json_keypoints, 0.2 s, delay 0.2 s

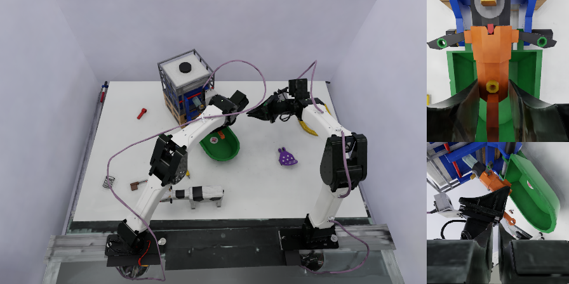R 436 -119 193, 38 76 -53, -44 -35 -83, 4. L 432 29 114, 56 33 -76, 50 -87 -1, 36. Camera -169 60 981, 52 -3 -86, -3 -100 2
{"right": {"points": [389.5, -210.0, 256.3, 441.0, -114.8, 203.0, 430.4, -123.3, 183.0]}, "left": {"points": [364.7, -10.4, 204.8, 445.9, 5.2, 113.5, 418.1, 53.7, 114.2]}}

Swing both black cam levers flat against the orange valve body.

{"right": {"points": [441.2, -165.4, 233.2, 485.8, -67.5, 179.0, 473.4, -72.2, 164.1]}, "left": {"points": [368.5, -6.1, 207.1, 442.1, 24.7, 117.0, 432.0, 42.0, 116.8]}}
